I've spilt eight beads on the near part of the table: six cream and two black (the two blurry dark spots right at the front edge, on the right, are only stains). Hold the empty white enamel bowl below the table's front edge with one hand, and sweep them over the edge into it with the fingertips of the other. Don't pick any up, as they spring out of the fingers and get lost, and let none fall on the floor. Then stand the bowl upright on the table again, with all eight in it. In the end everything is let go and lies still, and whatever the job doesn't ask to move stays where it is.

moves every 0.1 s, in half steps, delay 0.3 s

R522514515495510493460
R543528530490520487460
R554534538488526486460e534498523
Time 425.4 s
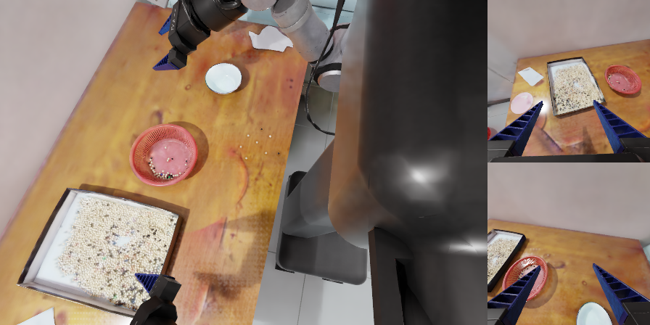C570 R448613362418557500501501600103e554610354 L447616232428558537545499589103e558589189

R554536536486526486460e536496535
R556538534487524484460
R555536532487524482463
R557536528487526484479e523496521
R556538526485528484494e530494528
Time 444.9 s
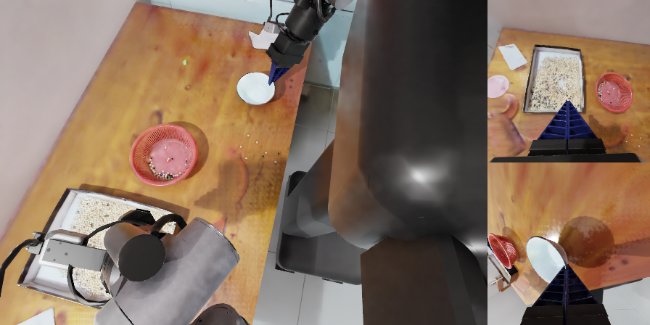C570 R519660373456587476576550542003e581542410 L441622259440578520519489598002e516601205

R524500486 L504508524499496492500
R522500487 L508508525499494492500
R524500486 L510508527499492492500
R526500484 L512510528501494492500e465484507
R526498484 L510510527501494492500e461476498
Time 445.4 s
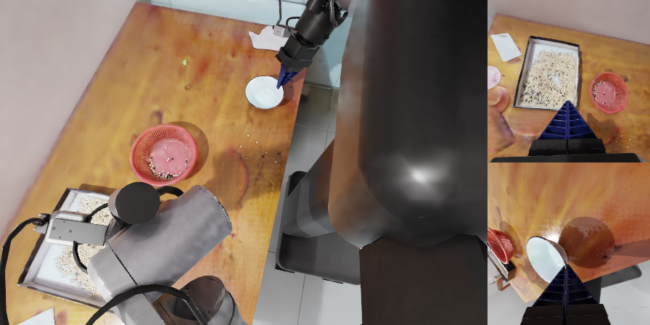C570 R524660370456587476576550541003e587543408 L442624265445581517513488598002e509600209

R522498487 L507508521499496492500
R522500487 L511510523499496492500
R524500484 L516512524499494492500
R526500484 L516512524499494492500e461468496
R524500486 L513510520499494494500
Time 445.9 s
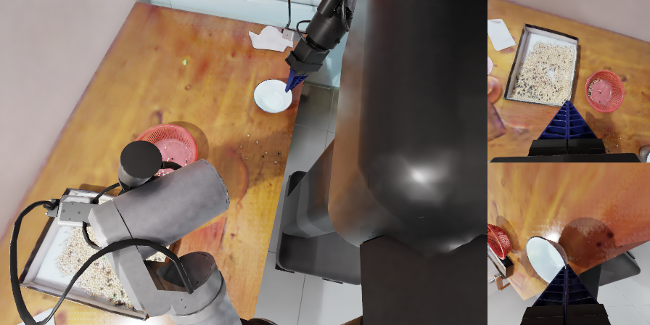C570 R531659366456587476576550541003e593543405 L445626272450585514506487599002e502598212

R522498487 L513508520499494494500
R522498485 L517510520499494492500e470476504
R524498484 L515510516499496494500
R524500484 L517510518499496494500
R524500484 L519512521499494494500e475482510
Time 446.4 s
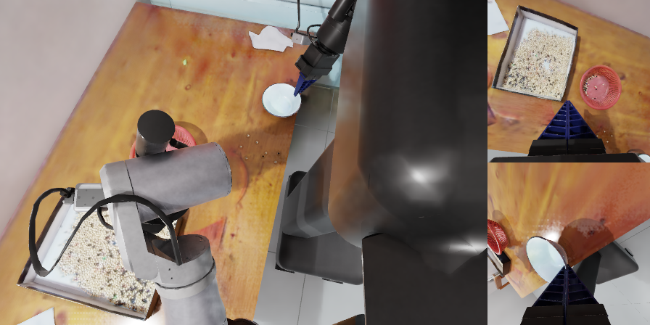C570 R538660363456587476576550541003e599542401 L450629278456589511498486599002e494593214

R522498487 L517510518499496494500
R524498484 L517510516499496494500
R524500484 L521510517499494494500
R524500484 L523512517499496494500e481482511
R526500484 L523512517499496494500
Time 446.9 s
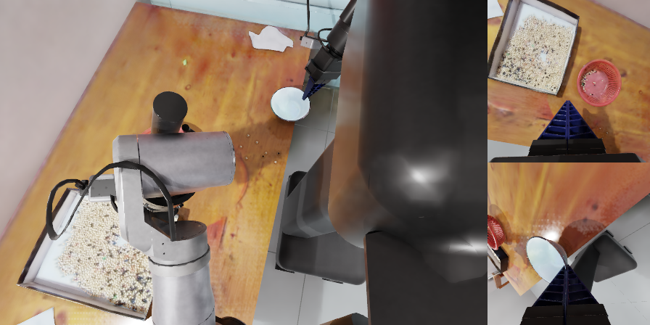C570 R544660359456587476576550541003e604541397 L454632282460591509492487599002e489589217

R526500484 L518510513499496496500
R526498484 L520510515501496494500e483484511
R526498484 L520510515499494494500e479478507
R526500484 L518510513499496496500
R524500484500500498498 L522512515499496494500
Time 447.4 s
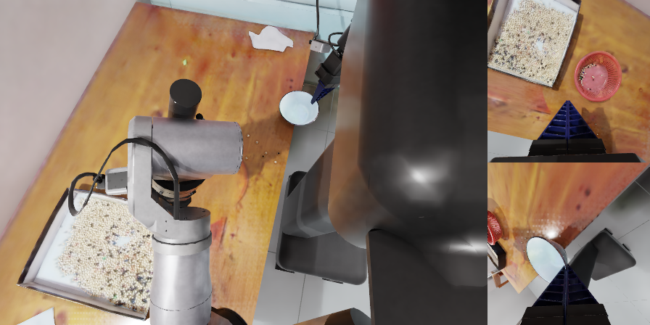C570 R550660356456587476576550541003e608540393 L460635287465594507487487598002e486587220

R524500486 L522512513499496494500e486486512
R524500484 L524512513499496494500e481478509
R526500484 L520510511499496496500
R528500486 L522512513499496496500
R528500486 L524512515499496496500e486484514
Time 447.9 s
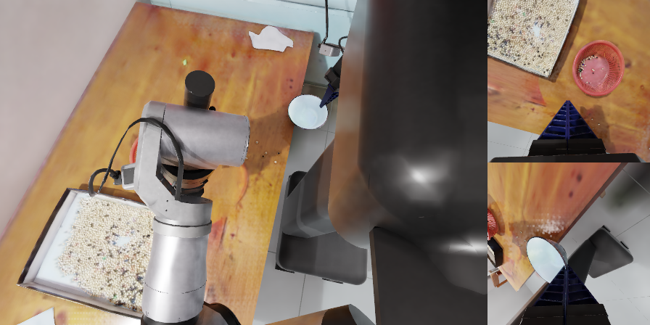C570 R556659352457587476576549542003e611539390 L466638290470595506482488598002e483584223

R526500486 L522510511499496494500e481476511
R522506487 L518508510499498496500
R518510487 L522510511499496496500
R516510487 L526512514501496496500e488484514
R514510488 L526514510499496494500e484476513
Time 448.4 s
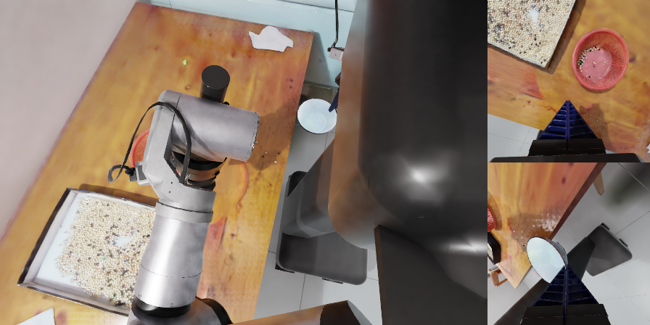C570 R562660349457587476576549541003e614537386 L471640293474596504478490597002e480581227

R512510488 L517510508499498496500
R507516491 L522510511499496496500
R501522492 L524512513499496496500e489484518
R499526492 L526512510499496496500e485476518
R501526492 L520510509499496496500
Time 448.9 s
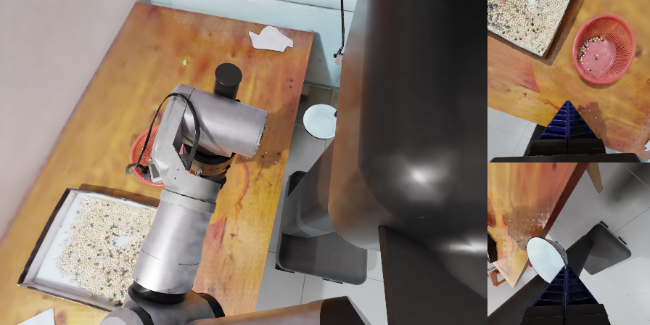C570 R566662346457587476577549541003e617539383 L477643296478597504474490596002e478579230

R501524494 L522510509
R499526494 L524510513499496496500
R497528492 L528512510499496494500e490482518
R497530492 L527514508499496494500e487476518
R499530492 L519510507500496498500
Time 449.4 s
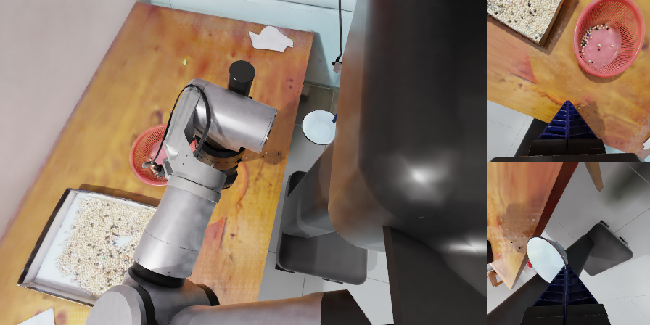C570 R567668345457587476577549541003e617545382 L483646299481598503470491595002e477577234

R499526494 L522510509
R499526492 L524510511501498496500
R497528492 L526512508499496494500e496492517
R497530492 L528514510499496494500e495488519
R497530492 L524512511499498496500
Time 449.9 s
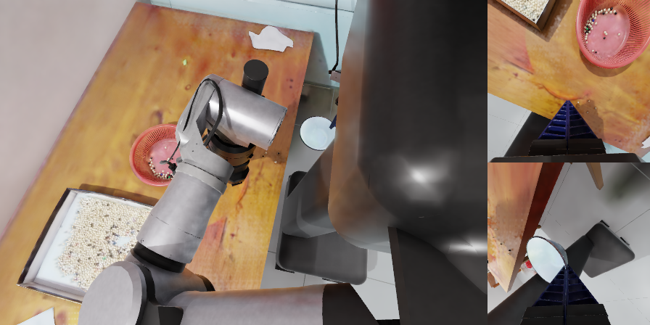C570 R566675343457587476577549541003e618553380 L490648302485599503466492594002e476576238

R497526492 L524510509499496496500
R497524492 L526510508
R495522491 L527512508499496496500
R493522491 L527514508499496494500e500498516
R493522491 L526512508499496494500e500496516
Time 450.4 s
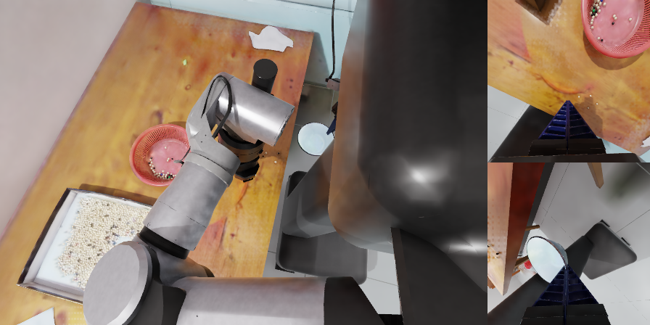C570 R566682342457587476577549541003e617559379 L496651304489599502463494593002e476576242

R495520491 L522510509
R490512487 L524510509501496496500
R484504486 L526512508501496496500
R480498485 L528512510499496496500
R478498485 L530512510499496496500
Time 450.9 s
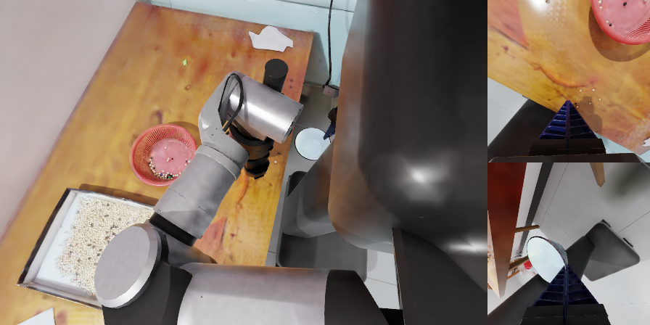C570 R565687340457587476577549541003e616564377 L502654306493600502460496591002e477577246

R478498487 L526512508499496496500e504500514
R478498487 L523512507499496496500e502500514
R478498487 L524510509499498496500
R478498485 L526512508499498496500
R478498485 L528512510501496494500
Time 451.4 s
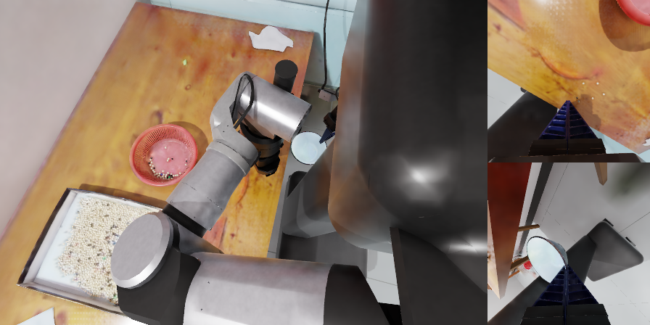C570 R561687337457587476577549541003e616567375 L509656309496600501456497590002e479579249

R478500487 L526512508501496496500
R480500489 L523510507499496496500
R482498487 L523510507
R482496487 L521510507499496496500
R483496484 L519508507
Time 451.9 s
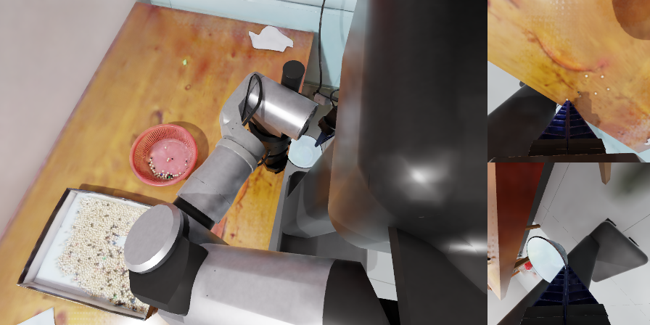C570 R557688333457587476577549541003e617569372 L515659311500600502454498589002e481582252

R484498486 L517508506
R488498488 L517506504500498498500
R488498490 L515506504
R488498490 L513506504501498496500
R491500493 L509504503
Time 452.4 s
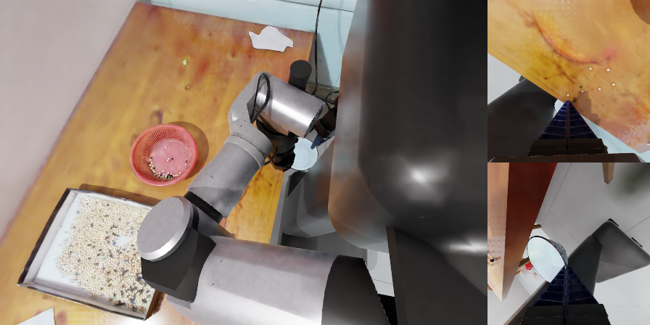C570 R554687331457587476577549541003e617571370 L519661313502600501452500588002e484584254

R491500493
R491500491
R490498489
R489498492 Le495492507
R489498492 Le495490507
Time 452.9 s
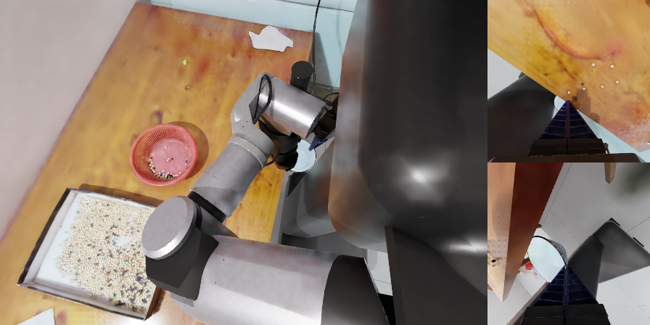C570 R552687330457587476577549541003e616572369 L522662313504600502451500587002e484585254

R489498492
R488498490
R489500492
R489498492
R489498492
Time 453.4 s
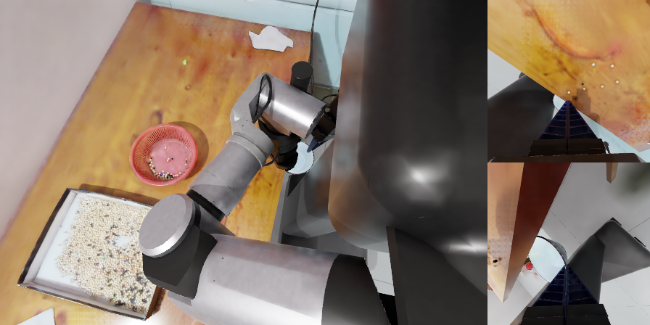C570 R550687328457587476577549541003e616574368 L522662313504600502451500587002e484584255

R489498492
R491500493
R495500495
R497500496
hold
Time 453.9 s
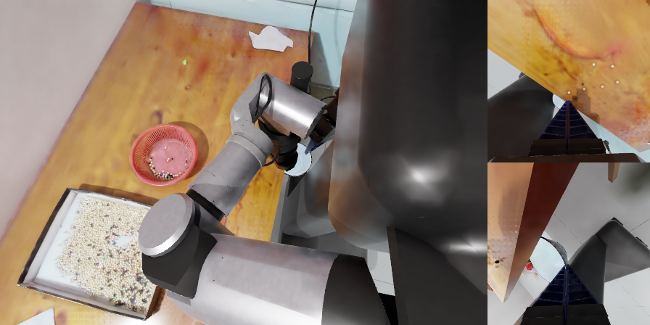C570 R548687327457587476577549541003e616575367 L522662313504600502451500587002e484584255

hold
L498504500
L496508499498500502500
L495510497
L498508498
L498508500
L498510500500498502500
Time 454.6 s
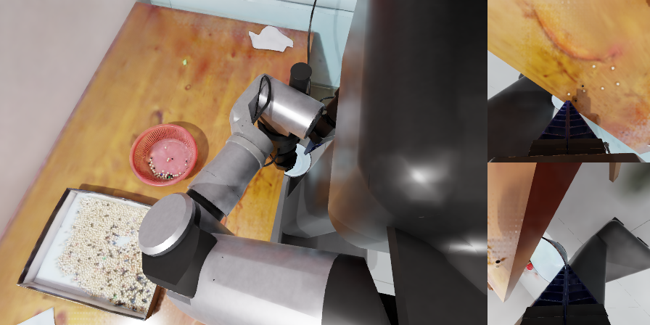C570 R548687326457587476577549541003e616575366 L521663313503600501451501587002e484584255

L498510498
L500508498
L500508498
L498510498
L498510498498500502500
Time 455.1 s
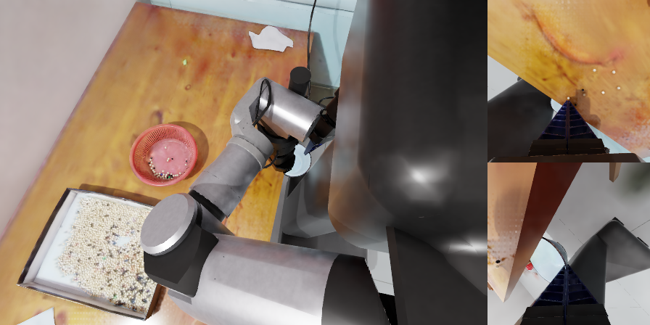C570 R548687326457587476577549541003e616575366 L520665313502600501450500586002e484584255

L496510499
L498510498
L498510498
L498508498
L500508498
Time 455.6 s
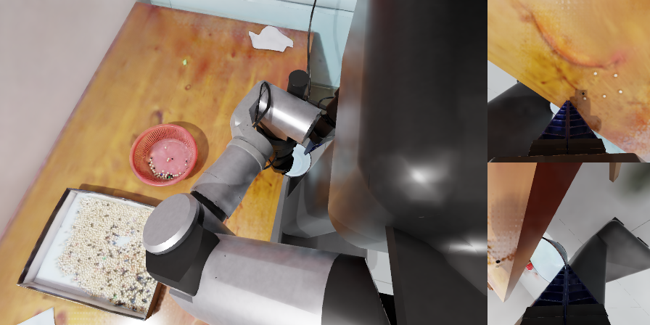C570 R548687326457587476577549541003e616575366 L519667312501600501450500586002e485585255

L500508500
L502506500
L502504500
L504504499
L502504502
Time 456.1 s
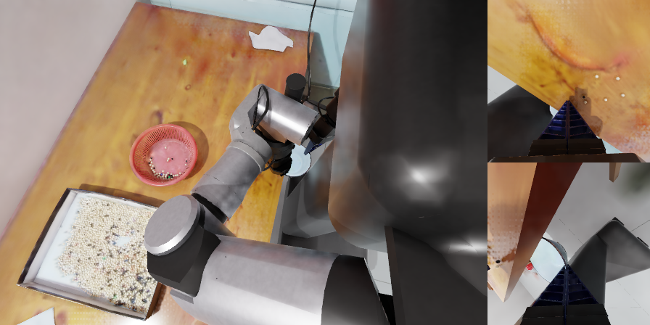C570 R548687326457587476577549541003e616575366 L518669312501600500449500586002e485585254

L502504502
L502504502
L504504501
L504504501
L504504501
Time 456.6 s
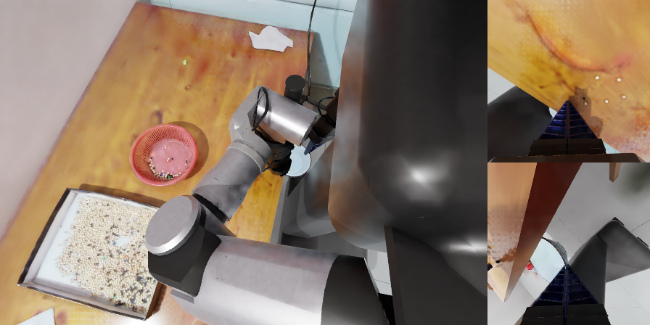C570 R548687326457587476577549541003e616575366 L518670312501600500449500586002e485586254

L502504502
L502504502
L504504501
L500500500
hold
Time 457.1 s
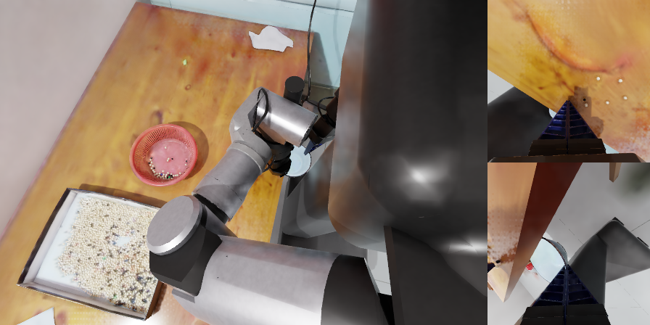C570 R548687326457587476577549541003e616575366 L518671312501600500449500586002e485586254

L500498500
hold
L509498503
L515496508502500498500
L524496513501500496500
L527498516503500493500
L527498516503500493500
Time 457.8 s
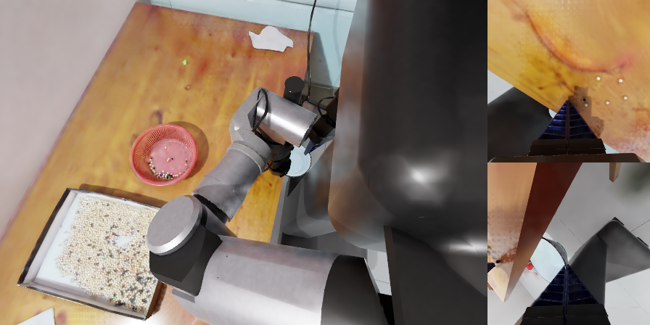C570 R548687326457587476577549541003e616575366 L518671312501600500449500586002e485586254

L526500514503500493500
L529500516505500491500
L522500513503500493500
L522498515503500493500
L527498516503500493500
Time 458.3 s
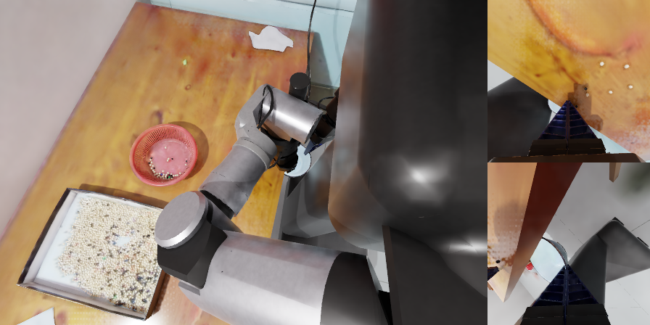C570 R548687326457587476577549541003e616575366 L525671315506600503449501586002e487588256

L522498513503500493500
L524498515503500493500
L527500516503502493500
L524500515503502493500
L498486498
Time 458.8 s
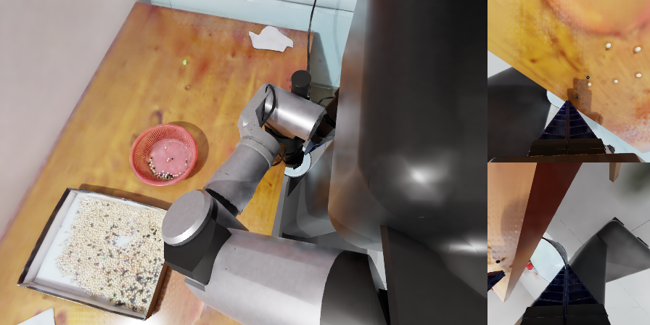C570 R548687326457587476577549541003e616575366 L530671319511599505449501586002e489589257

L478472487
L467480493500514502500
L470494502501530504500
L479500505501524504500
L481500507501524504500
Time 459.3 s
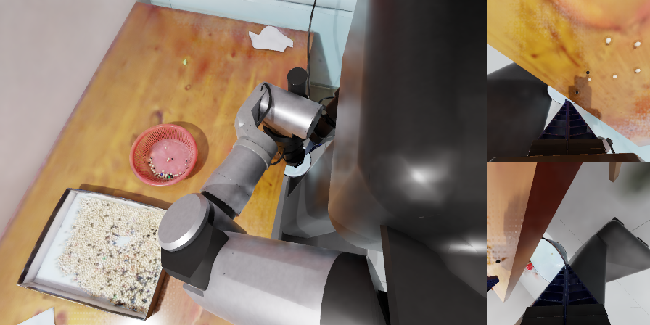C570 R548687326457587476577549541003e616575366 L530668319515599506451502587002e488588256

L477500507501530504500
L479500505501522504500e499494510
L479502505501524504500e501496510
L479502505501532504500
L481500505501524504500
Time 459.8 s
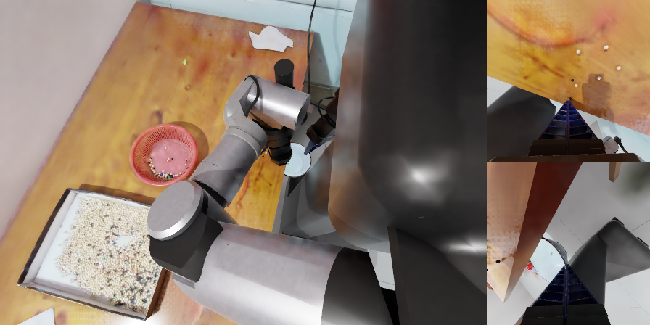C570 R548687326457587476577549541003e616575366 L524668319512599503474500596002e486584259

L492510503500508502500
L502520502
L509514503
L514504502
L523500503504502497500
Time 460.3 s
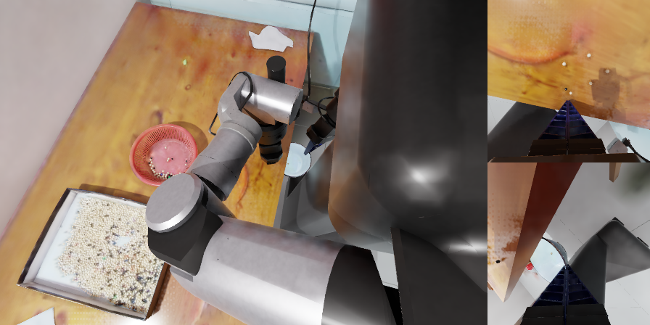C570 R548687326457587476577549541003e616575366 L520669320510599501490500599002e485583261

L531500502505502495500
L531500503506500497500
L531500503506500497500
L535500503508500497500
L531500502506500497500
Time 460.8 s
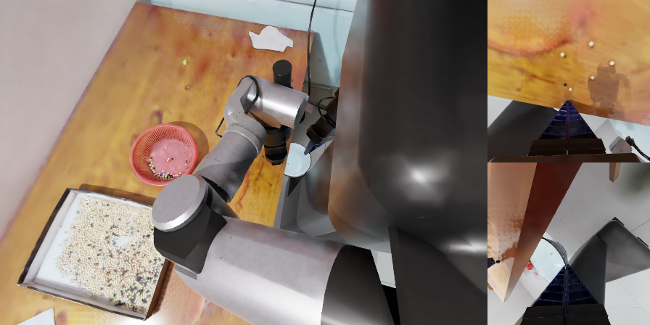C570 R548687326457587476577549541003e616575366 L524670321511599504490498599002e487584261

L528500500503500495500
L529500504506500497500
L529500504506500497500
L504486499
L477472497
